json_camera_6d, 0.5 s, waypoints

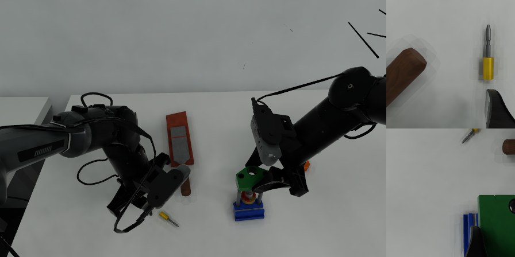R 113 84 522, -54 60 59, -9 -74 67, 44. L -82 152 585, 18 73 65, -60 61 -51, 22. Camera 580, -5 -67 -74
{"right": {"position": [0.113, 0.084, 0.522], "rotation": [-0.838, -0.305, -0.453, -0.090, -0.741, 0.665], "gripper": 0.044}, "left": {"position": [-0.082, 0.152, 0.585], "rotation": [0.776, 0.300, -0.555, -0.604, 0.609, -0.514], "gripper": 0.022}}

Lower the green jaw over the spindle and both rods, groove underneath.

{"right": {"position": [0.114, 0.094, 0.531], "rotation": [-0.841, -0.309, -0.444, -0.087, -0.733, 0.674], "gripper": 0.000}, "left": {"position": [-0.082, 0.152, 0.585], "rotation": [0.776, 0.300, -0.555, -0.604, 0.610, -0.514], "gripper": 0.023}}
